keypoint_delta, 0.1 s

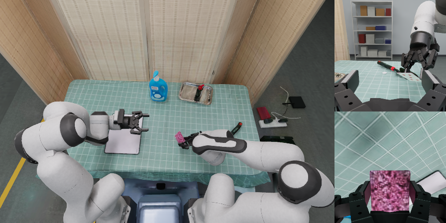R 123 1068 451, -60 76 25, -63 -26 -73, 52. L -91 976 529, 100 0 1, 1 0 -100, 85. Camera 1189, 2 85 53, 100 -2 0

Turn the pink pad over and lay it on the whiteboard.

R498507522430448477490469530 L500500500500500501500500501
